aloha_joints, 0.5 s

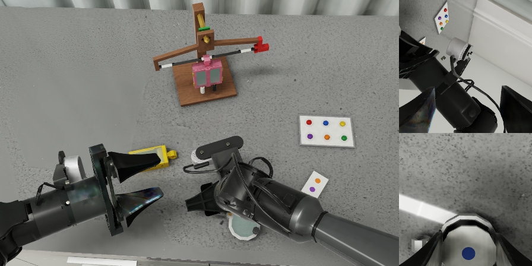R joints 55 96 -66 -13 51 47, 226 -11 36, 27 11 -96, 32 -95 -2, 44. L joints -4 48 -30 -85 57 -18, 195 107 190, 46 -86 -23, 50 4 86, 57. Camera -1 -5 715, 46 7 -88, 6 -100 -4
[-0.073, 0.844, -0.524, -1.475, 0.991, -0.308, 0.57, 0.963, 1.671, -1.160, -0.227, 0.891, 0.817, 0.44]

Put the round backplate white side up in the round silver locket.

[-0.073, 0.844, -0.524, -1.475, 0.991, -0.308, 0.58, 0.964, 1.675, -1.160, -0.227, 0.890, 0.818, 0.57]
